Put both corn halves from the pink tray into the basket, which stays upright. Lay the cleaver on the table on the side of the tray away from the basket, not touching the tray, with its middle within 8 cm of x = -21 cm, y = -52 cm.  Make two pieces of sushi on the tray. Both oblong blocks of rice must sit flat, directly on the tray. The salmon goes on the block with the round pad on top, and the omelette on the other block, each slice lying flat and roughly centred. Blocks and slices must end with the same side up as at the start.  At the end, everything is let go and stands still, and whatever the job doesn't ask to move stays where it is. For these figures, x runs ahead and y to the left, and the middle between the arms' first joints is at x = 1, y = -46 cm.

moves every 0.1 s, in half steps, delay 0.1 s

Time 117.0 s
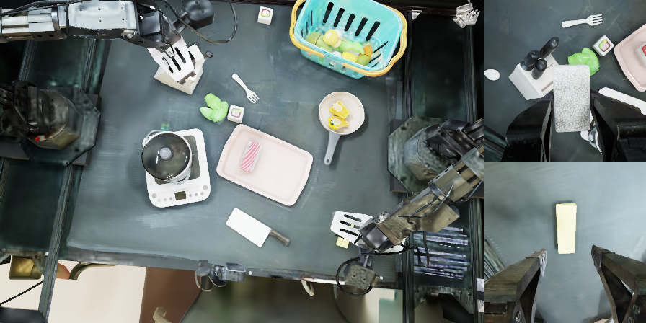C578 R566723255499600497406500534048 L474686342528594517552501414036

R504520504504498496500 L564498437500528500490
R502520504504500496500 L547498453500522500490
R502518506504500496500 L547496451500522498490
R502516504504500496500 L552496448500524498490
R502516506506500494500 L562496437500528498490
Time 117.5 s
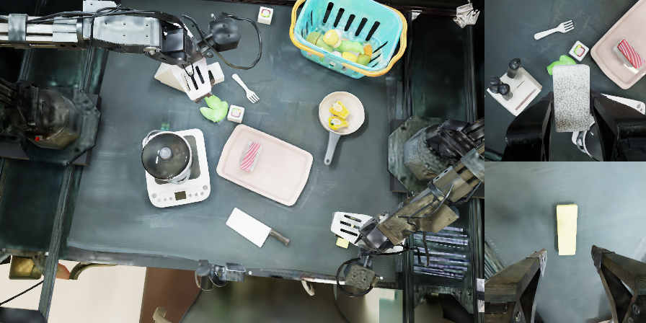C578 R566723255499600497406500534048 L484686333530595513538501407036

R502516506506500494500 L563494433500528498490
R502514504504500496500 L562496435500528498490
R500514502 L561494433498528498490
R500514502 L541494455498520498490
R500514504 L541494455500520498490
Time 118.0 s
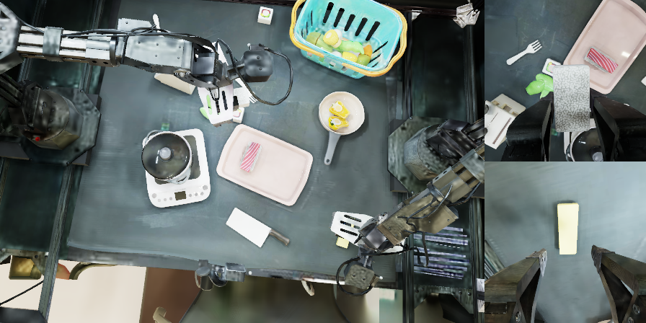C578 R567724255499600498406500534048 L498686320532595506517500401036

R500514504 L548492448500522498490
R500514504 L548492444500522498490
R502514502 L552494440500524498490
R502514504 L556498438498526498490
R500514504 L560500436498528498490
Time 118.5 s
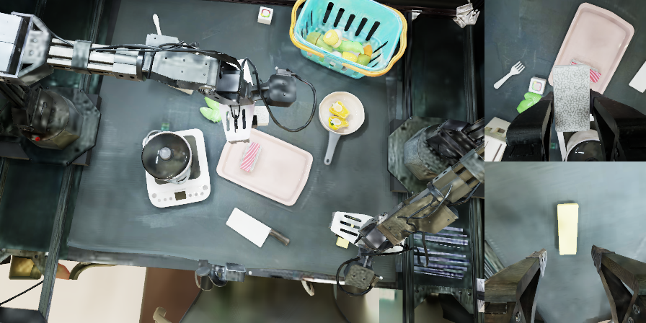C578 R567724255499600498406500534048 L509687311532595501500501400036

R502514504 L540494449498520496490
R500514504 L539504451498520496490
R502514504 L544514449498524496490
R500514504 L550520444498526496490
R500514504 L542532447498528496490
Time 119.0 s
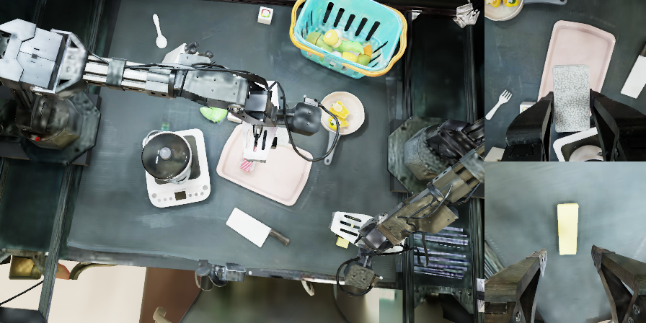C578 R567724255499600498406500534048 L520693301532595495483500402036

R502514504 L535544453498528496490
R502514502 L531552456498528496490
R502514502 L522530466498520496490
R500514504 L512534475498514496490
R500512504 L509544479498514494490
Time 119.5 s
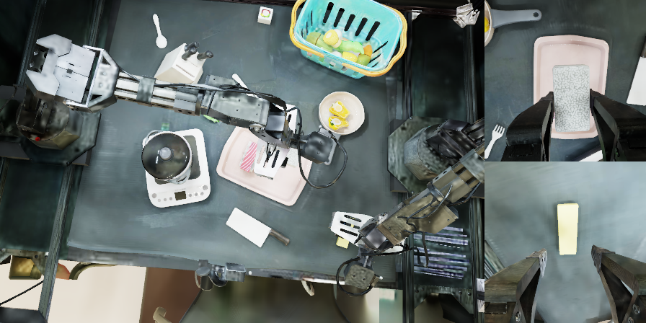C578 R567724255499600498406500534048 L526705295531595489466500406036

R500512504 L505562482498514496490
R502514504 L499552486498510498490
R502514502 L497548490
R502514504 L495546492
R500514504 L495544492
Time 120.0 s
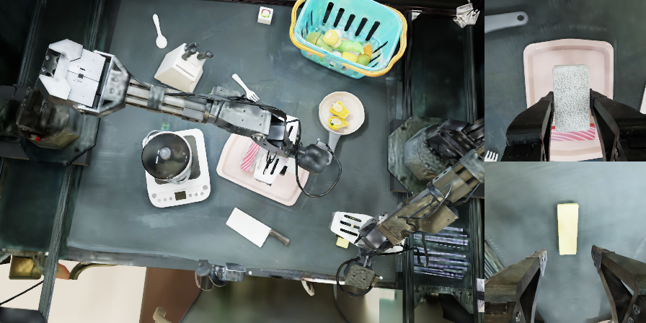C578 R567724255499600498406500534048 L527719294531594487460500408036

R500514504 L496524494
R500512502 L496518494
R502514504 L498516494
R502514504 L496516494
R500514504 L496510494
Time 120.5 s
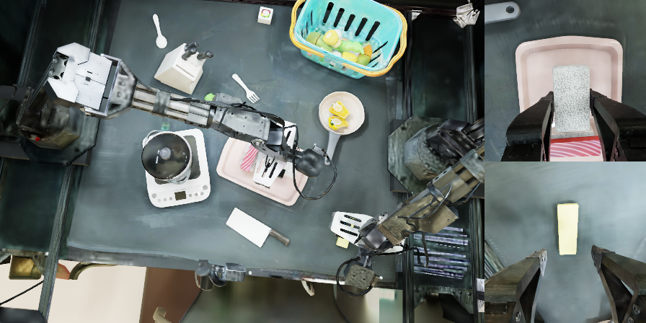C578 R567724255499600498406500534048 L527726293531594487460500408036

R500512502 L496506494
R500512502 L498504496
R500514504 L496508494
R500514504 L496502494
R500512502 L496500494
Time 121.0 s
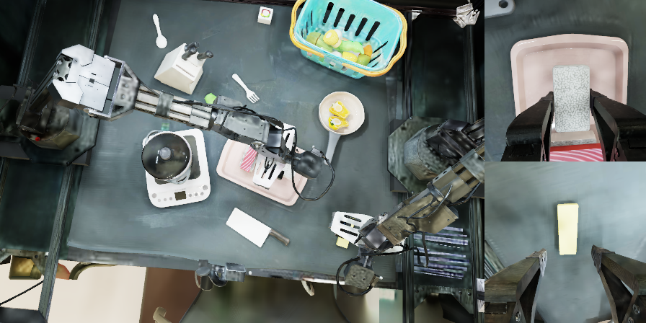C578 R567724255499600498406500534048 L527729293531594487460500408036

R502514504 L496502494
R500514504 L496498498
R500512502 L496492496
R500512502 L498490496
R500514504 L498490494
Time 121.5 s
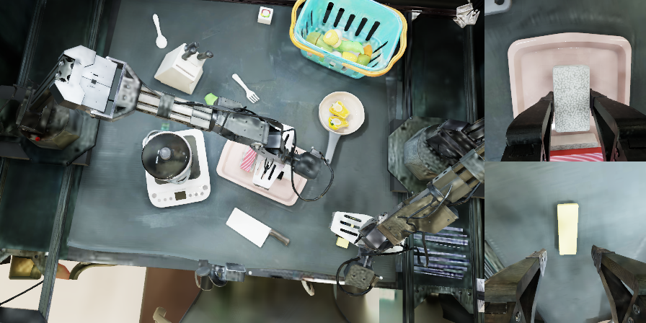C578 R567724255499600498406500534048 L527731293531594487460500408036

R500514504 L496490494
R502514502 L498488494
R500512502 L498488494
R502514504 L498488494
R500514504 L498486494
R500514504 L498488494
R500514504 L498486496
R502514502 L500486496
R500512504 L500486498
R500510504 L500486498
R500510502 L500486496
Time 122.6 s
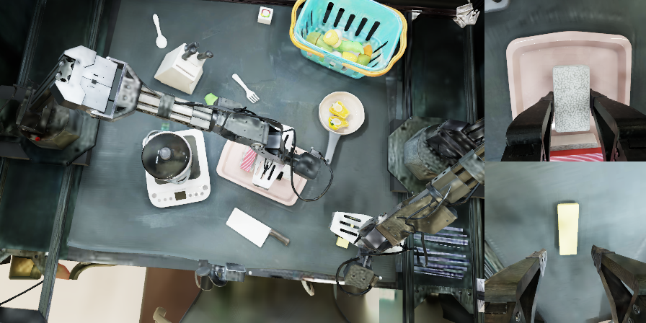C578 R567724255500600498406500534048 L527732293530594486460500408037

R500510502 L500486496
R500510504 L500486496
R500508502 L500486498
R498508502 L500486496
R500508502 L500486498
R500510502 L500486498
R500508502 L500486496
R500508502 L500486496
R500508502 L500484498
R500510502 L502484498
R496524504504500496500 L505490492
R494536506 L507498485500498496490
R494550506 L507506485
R498560506 L505514486
R500552506 L501516486
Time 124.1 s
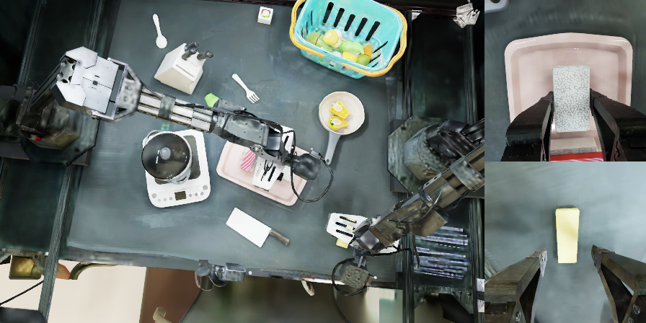C578 R566731255501600499406501534048 L528733292532594487460500408037

R503544508 L497514490
R503532508 L495514492500500502490
R503528508 L493512492
R503522510504500496500 L493512490500502504490
R505518510506500496500 L493510492
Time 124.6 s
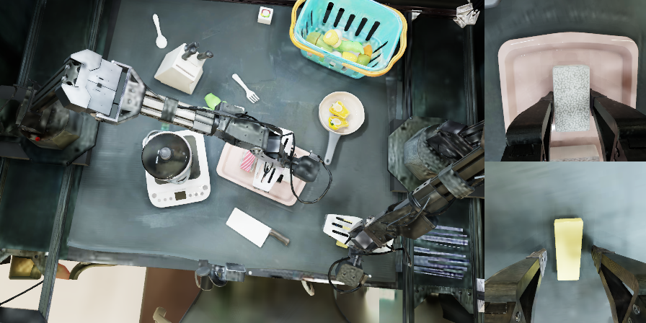C578 R566737255501600499406501534048 L527736292531594487460500408037

R505516510506498496460 L495508492500500502514
R503514510504500496460 L496506494500500502513
R505514512504500496465 L495506492500500502511
R505512512504500496476 L493506486
R505512510504500496476 L493506486
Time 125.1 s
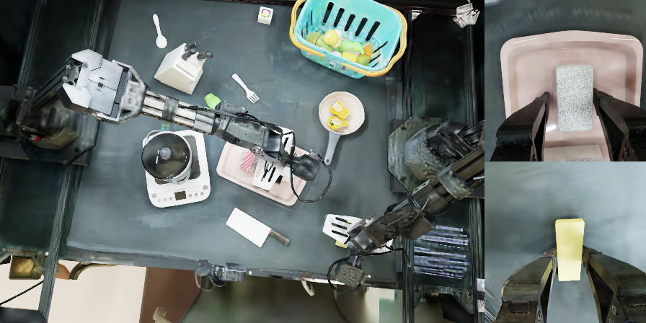C578 R566737255501600499406501534025 L528736293531594487461500408047

R505512510504500496476 L493506486
R505512510504500496490 L493506486
R505494510 L493480486
R505478510 L493456486
R503458510504512498490 L493430488500502506500
R494438504500524502490 L501406492502500506500
R484432505500536504490 L506386506502500504500
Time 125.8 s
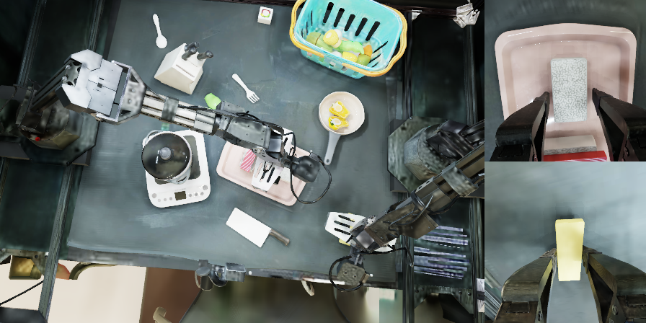C578 R568733257503600501407503538025 L525733293525596488460499408048

R479434510498542504490 L503386518502500506500
R473446516498540504490 L499396540504500506500
R469458518498536504490 L498408560504498506500
R469464518498532504490 L497416574504498506500
R467468518498530504490 L494430581504498506500
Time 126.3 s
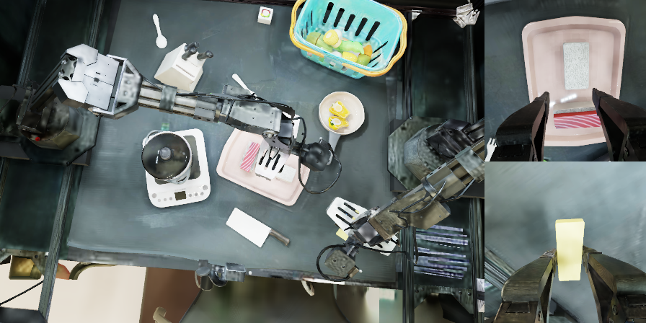C578 R564721260502600501423501564025 L524717301515598491460498408048

R465472521498530504490 L492442583504498506500
R465474521498530504490 L492450583506500506500
R473480516500522504490 L494458561
R471482518500522504490 L494468561504500504500
R467484518498526504490 L493474567504500504500
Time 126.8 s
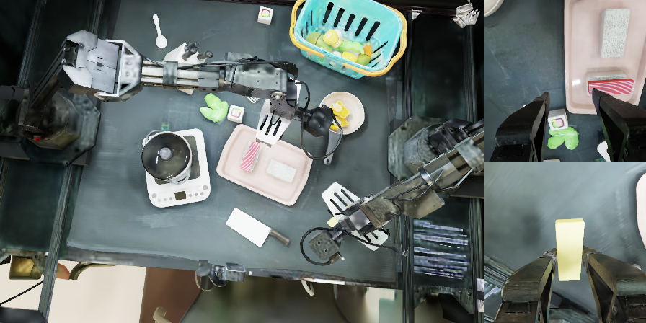C578 R560717264501600501437500577025 L522712317509600495460499408048

R462484525498530504490 L490478579505500508500
R467486520498524504490 L493486565504498506500
R466488523498526504490 L491492565505498508500
R460488527498532504490 L491492569505500510500
R462490527498530504490 L490492559505500508500
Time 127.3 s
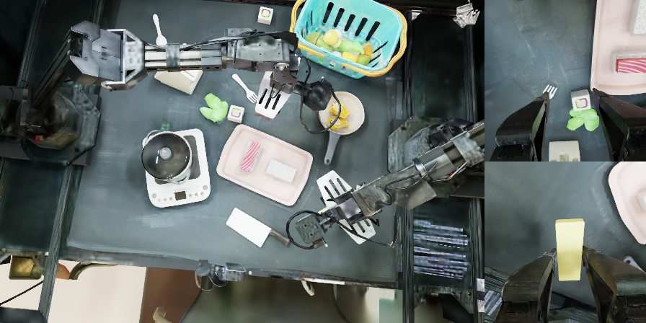C578 R554715269499600500454500589025 L520710332502600498460499408048

R458494531498534502490 L492492557
R452498534498540502490 L496490550502500500500
R445498542498548502490 L495492544
R443500544498548504490 L497492536
R443500542498548504490 L498492526
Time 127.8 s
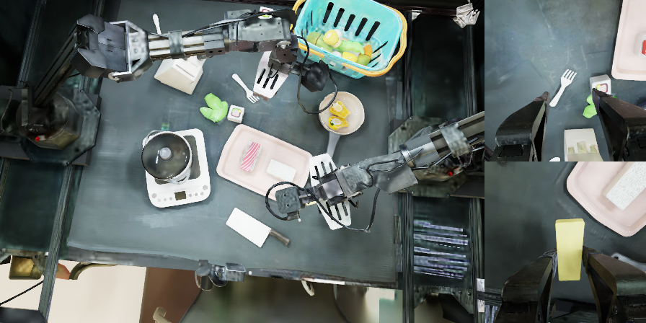C578 R545714277497600499483501599025 L518710343499600499460499408048

R443502544498548504490 L500492522
R443504544498548504490 L501490512
R443506544496548504490 L500492506
R443508542496546504490 L500492502
R443510544496546502490 L500492502
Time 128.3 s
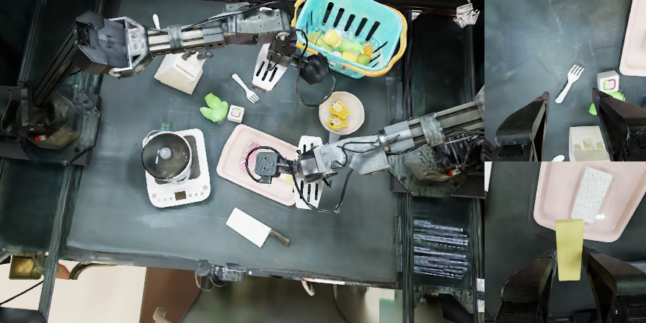C578 R534716286495600499519502598025 L517710345499600499460499408048

R460508531498530502490 L500492502
R466510527498524502490 L502492500
R466512523498522504490 L500492500
R471510520498518504490 L500492500
R473512520500512502490 L502490502
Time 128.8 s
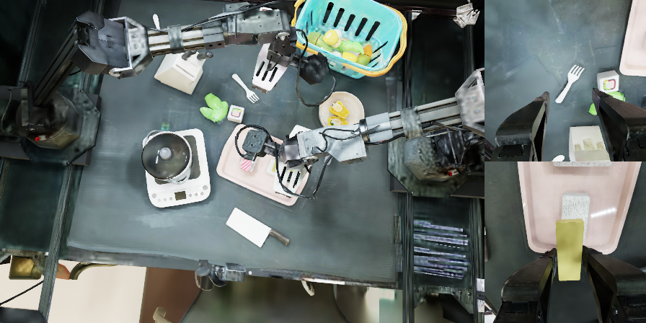C578 R528718291494600498539504592025 L517710345499600499460499408048

R475514518 L502492500
R477516516 L502492500
R481514513 L502492500
R485512509 L500492502
R488514507 L502492500
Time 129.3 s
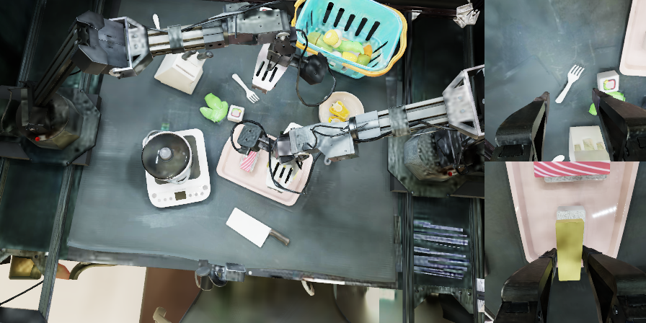C578 R526722292495600498541504591025 L517710345499600499460499408048

R491514509 L502490500
R491516509 L500492502
R497512508 L500492502
R497508508 L502490500
R498504506 L502492500
